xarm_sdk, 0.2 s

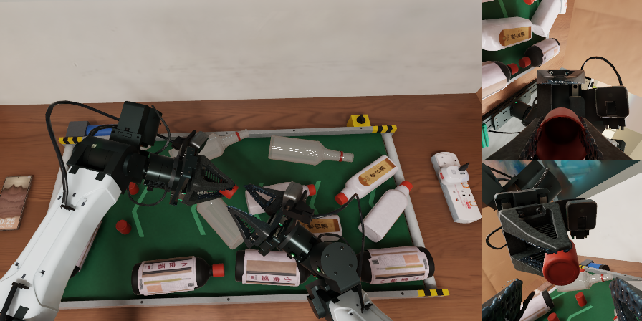R 295 -31 290, 57 79 24, 80 -47 -36, 65. L 314 1 304, -9 -91 -40, 14 -41 90, 29. Camera 78 -37 843, 48 1 -88, -1 -100 -2
right.set_servo_cartesian([294.7, -31.5, 290.1, -56.5, -64.5, -66.7])
right.set_gripper_position(580)
left.set_servo_cartesian([313.9, 1.2, 304.2, 113.7, 9.6, -1.5])
left.set_gripper_position(255)

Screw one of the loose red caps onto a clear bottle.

right.set_servo_cartesian([300.3, -20.5, 299.4, -55.2, -64.3, -68.1])
right.set_gripper_position(573)
left.set_servo_cartesian([313.9, 1.3, 303.9, 113.7, 9.6, -1.5])
left.set_gripper_position(0)
